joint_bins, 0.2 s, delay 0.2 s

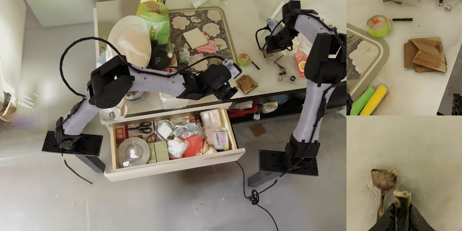R joints 3 131 105 -52 -5 -19, 491 -360 460, 21 10 -97, 37 -93 -2, 13. L joints -70 131 98 -3 -21 -9, 272 -157 528, 59 -58 -56, -74 -67 -9, 89. Camera -261 19 1340, 41 2 -91, 9 -100 2

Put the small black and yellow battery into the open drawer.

135 109 107 130 126 122 18 134 86 98 117 141 135 243
